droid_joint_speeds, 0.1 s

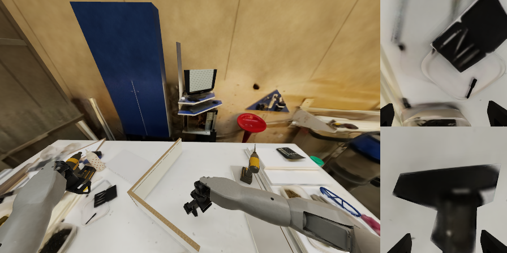R joints -42 -33 79 104 38 -33 83, 405 -3 82, -2 0 -100, 80 59 -1, 65. L joints 2 43 21 -77 -59 55 99, 443 692 154, 0 0 -100, -19 -98 -1, 89. Torso joints -125. Base. Camera 153 59 821, 82 0 -58, 0 -100 0

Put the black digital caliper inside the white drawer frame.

[-0.04, 0.32, 0.09, -0.29, 0.08, 0.06, 0.00, 0.72, 0.00, 0.00, 0.00, 0.00, 0.00, 0.00, 0.00, 0.01, 0.000, 0.000, 0.000, 0.00]
